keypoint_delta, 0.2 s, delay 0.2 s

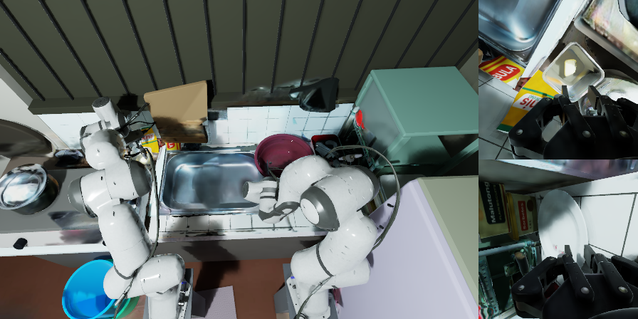R 301 1155 491, 82 56 6, -56 83 -3, 28. L -553 1055 767, 1 100 7, -83 5 -56, 40. Camera 1338, -1 84 54, 100 1 0

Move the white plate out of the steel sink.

R496459492494509501497500500 L504441470500499496493502492
